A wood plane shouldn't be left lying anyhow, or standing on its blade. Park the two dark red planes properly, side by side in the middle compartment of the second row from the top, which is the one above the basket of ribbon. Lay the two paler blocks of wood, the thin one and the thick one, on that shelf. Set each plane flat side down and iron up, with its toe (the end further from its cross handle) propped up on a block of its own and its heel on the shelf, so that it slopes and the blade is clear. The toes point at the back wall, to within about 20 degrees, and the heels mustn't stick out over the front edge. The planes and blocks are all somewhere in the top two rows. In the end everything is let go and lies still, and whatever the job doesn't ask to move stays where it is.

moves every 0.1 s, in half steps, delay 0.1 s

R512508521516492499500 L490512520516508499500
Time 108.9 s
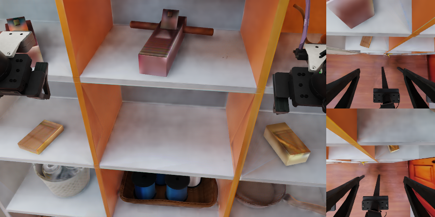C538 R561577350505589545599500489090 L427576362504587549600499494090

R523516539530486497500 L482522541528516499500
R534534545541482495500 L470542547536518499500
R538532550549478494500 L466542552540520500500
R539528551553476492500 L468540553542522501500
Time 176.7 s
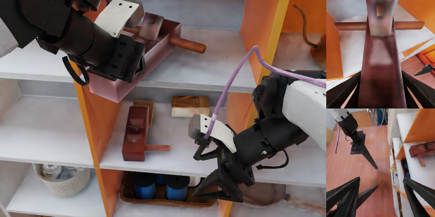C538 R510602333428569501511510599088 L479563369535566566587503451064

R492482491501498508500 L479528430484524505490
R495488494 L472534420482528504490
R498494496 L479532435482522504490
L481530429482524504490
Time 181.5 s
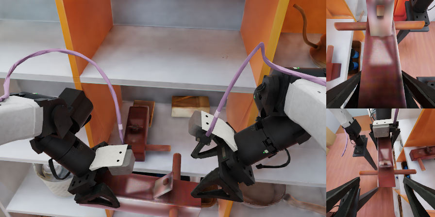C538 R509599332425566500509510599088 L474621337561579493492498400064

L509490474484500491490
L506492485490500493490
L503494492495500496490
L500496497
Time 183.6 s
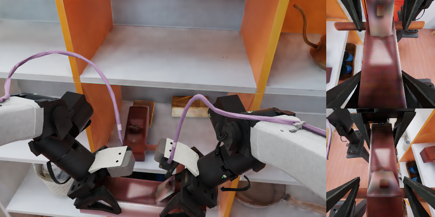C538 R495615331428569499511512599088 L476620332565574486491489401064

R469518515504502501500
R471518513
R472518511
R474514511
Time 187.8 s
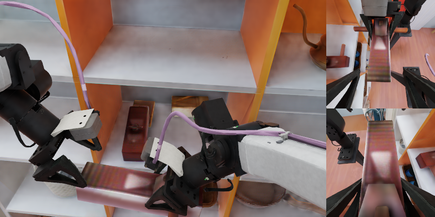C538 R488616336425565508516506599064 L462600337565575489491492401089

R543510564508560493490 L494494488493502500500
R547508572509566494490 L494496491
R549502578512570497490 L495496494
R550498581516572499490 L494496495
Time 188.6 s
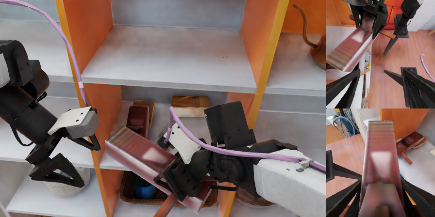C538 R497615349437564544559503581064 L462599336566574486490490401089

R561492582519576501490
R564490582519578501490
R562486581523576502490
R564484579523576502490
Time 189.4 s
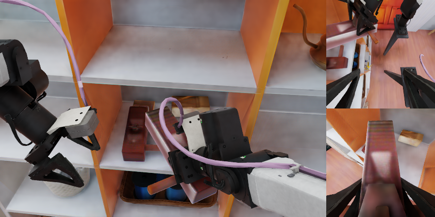C538 R508618361466563569591503542064 L462599336566573486490490401089

R565484570528574503490
R563484563527570500490
R557476554529562501490
R550472547528552499490
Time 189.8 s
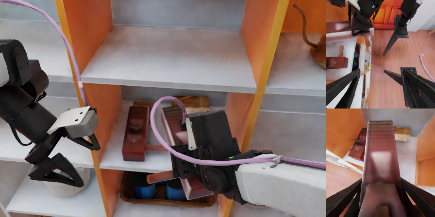C538 R511622366480564574597504522064 L462599336566574486490490401089

R546470542528544499490
R544474538525540496490
R543478532524536495490
R543482529523536492490
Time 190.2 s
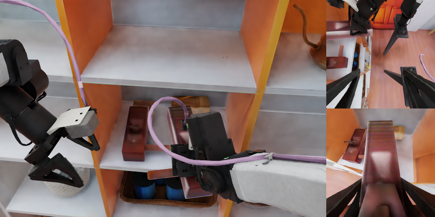C538 R513623367486564575599505515064 L462599336566574486490490401089

R540478530523534492490
R540476530525534493490
R540472530525532493490
R540468530526532492490
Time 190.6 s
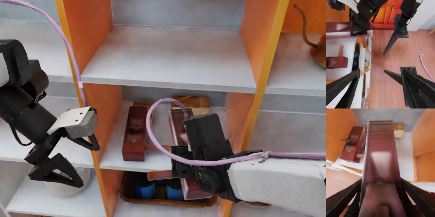C538 R513625367487565575599505513064 L462599336566574486490490401089

R540468530526530492490
R539470528526530492490
R540470527525528493490
R538472523522526494490
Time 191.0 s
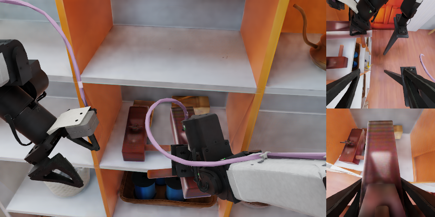C538 R513624368489564576599505511064 L462599336566574486490490401089

R536476522519524491490
R531476518516520492490
R527480515513516492490
R521488508508512493490
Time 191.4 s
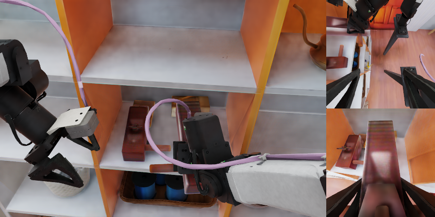C538 R516622370494558581600503504064 L462599336566574486490490401089

R518494503504510495490
R513500499501506496490
R507502498
R502502497
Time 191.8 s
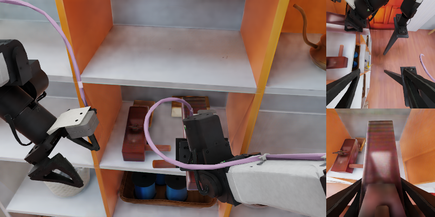C538 R518621371499556583600501500064 L462599336566574486490490401089

hold
hold
hold
R481494523508504503490
R464486546515510506490
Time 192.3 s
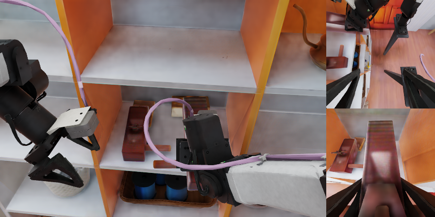C538 R518621371500556583600501499064 L462599336566574486490490401089

R467484545515510506490
R466480567517510507490
R467472585520510507490
R472470586521510505490
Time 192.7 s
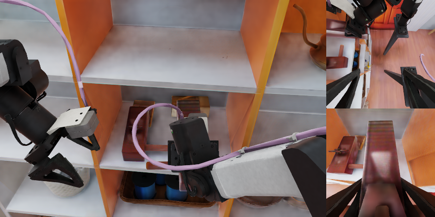C538 R514625375502556583600500497064 L462599336566574486490490401089

R482480589516504505490
R499488589512502504490
R506494589510502503490
R516500596506500502490
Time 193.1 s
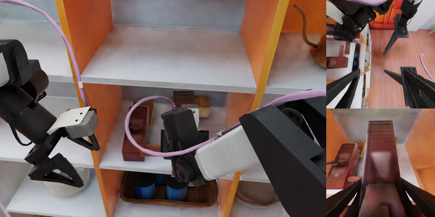C538 R511627386504553585600501495064 L462599336566574486490490401089

R517502595
R513500587506496502490
R508502583506494502490
R503502577505494504490
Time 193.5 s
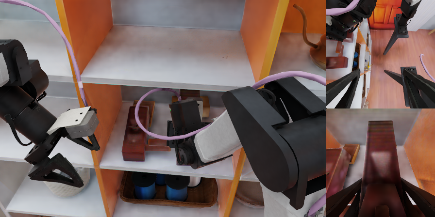C538 R515631398507554584600500491064 L462599336566574486490490401089

R497500568505494504490
R496502559506494505490
R497504548506494502490
R498504543506494502490
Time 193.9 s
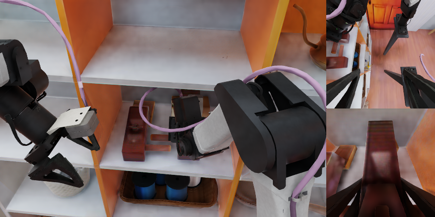C538 R516634405507554584600501491064 L462599336566574486490490401089

R499500539506496502490
R498496533506496502490
R497492530508496503490
R499492529508496503490
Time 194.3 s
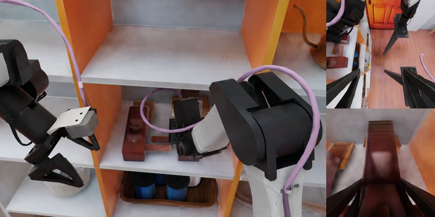C538 R516638407507556583600500492064 L462599336566574486490490401089

R500498527506498502490
R501500526
R501502518
R502504511498498499490
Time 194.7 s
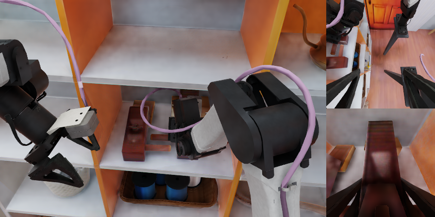C538 R516638409506554584600501492064 L462599336566574486490490401089

R504504508
R503504510
R503504510
R504504508
R504506508
R504504508
R502504507498498499527
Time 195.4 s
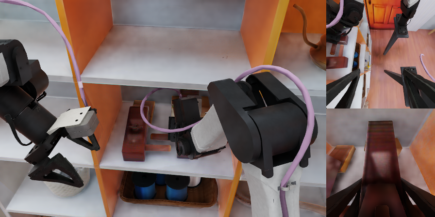C538 R516638410506553584600501492064 L462599336566574486490490401089

R500506503498498499527
R498506499498498499524
R503534480488498496500
R508556466479498495500
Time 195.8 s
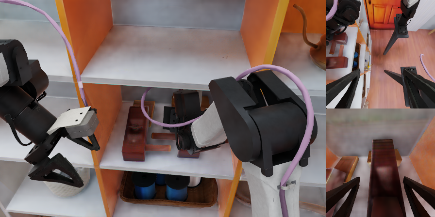C538 R515631415505545589600504492089 L462599336566574486490490401089

R508556466478498493500
R505552469479498495500
R504538478485498497500
R501524486490498497500
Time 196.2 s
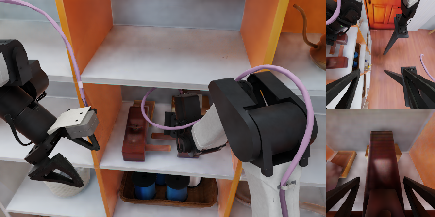C538 R516636412506550586600502492089 L462599336566574486490490401089

R499514492494498501500
R498506499
hold
hold
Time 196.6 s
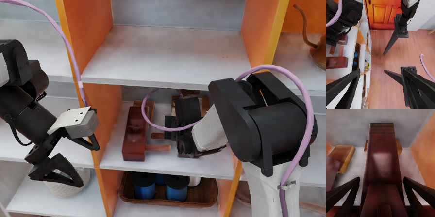C538 R516638411505553584600501493089 L462599336566574486490490401089

hold
R501480481503502500500
R502458464508504499500
R500440436511504498500
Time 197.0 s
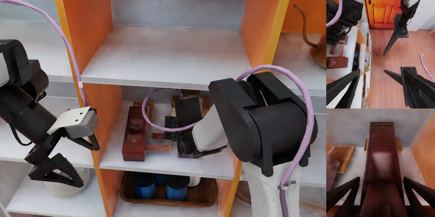C538 R516638409505554584600501493089 L462599336566574486490490401089

R500422423516506499500
R491420421516504499500
R491424424514506501500
R499442434512506501500
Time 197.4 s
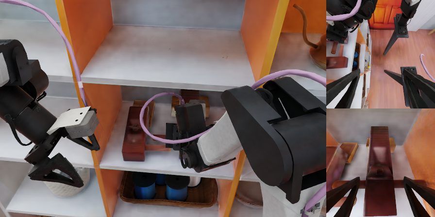C538 R517631396506552585600499493089 L462599336566574486490490401089

R508464429504508501500
R513480422499508502500
R515486419496508502500
R513486428495508504500
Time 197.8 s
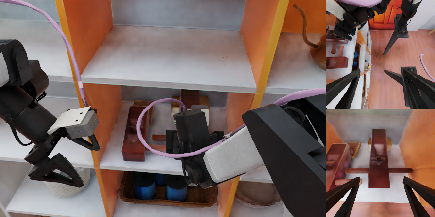C538 R517627384507552585600499493089 L462599336566574486490490401089

R512488439496508502500
R511492448496506502500
R510498456496506502500
R509496464497506500500
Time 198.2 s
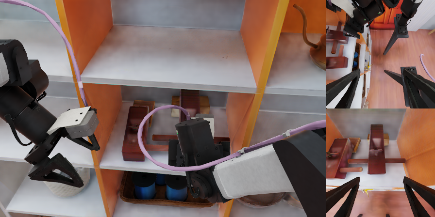C538 R519626374507554584600499492089 L462599336566574486490490401089

R507492478
R503490482
R503488482500504503500
R503488480
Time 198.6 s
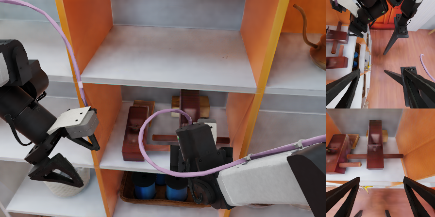C538 R520627371508557582600498491089 L462599336566574486490490401089

R501486478
R499488477
R500490483500502503500
R503490490
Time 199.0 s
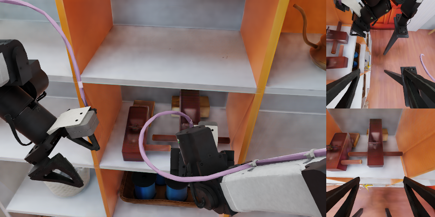C538 R520627368507557582600499492089 L462599336566574486490490401089

R502488494
R501488498503504502500
R501488498505504504500
R500488500506504502500
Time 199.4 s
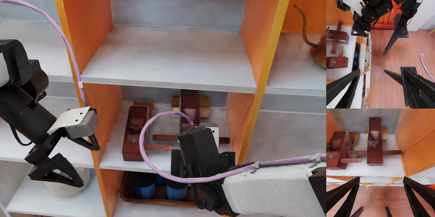C538 R520627367507558581600499491089 L462599336566574486490490401089

R500492500
R500496500
hold
hold
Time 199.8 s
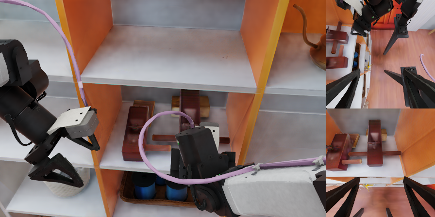C538 R520626366508557582600500490089 L462599336566574486490490401089

R499496502
R498496503
R498496503
R498498503
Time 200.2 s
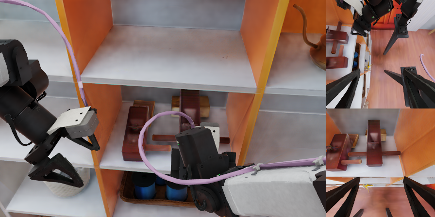C538 R520626366509557582599500490089 L462599336566574486490490401089

hold
hold
hold
hold
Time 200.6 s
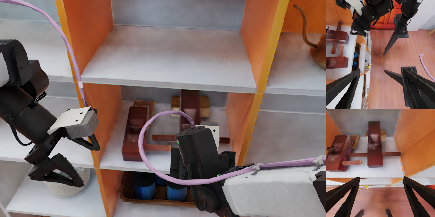C538 R520625367508556582599500490089 L462599336566574486490490401089

hold
hold
hold
hold
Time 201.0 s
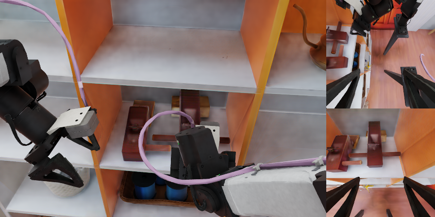C538 R520625367508556582599500490089 L462599336566574486490490401089

hold
hold
hold
hold
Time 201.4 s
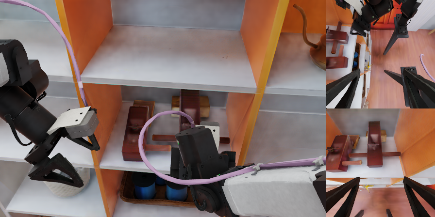C538 R520625367508556582599500490089 L462599336566574486490490401089

hold
hold
hold
hold
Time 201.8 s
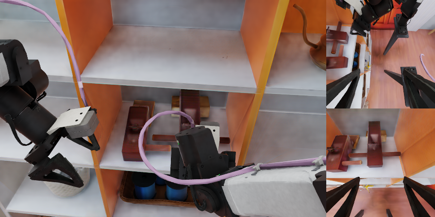C538 R520625367508556582599500490089 L462599336566574486490490401089

done
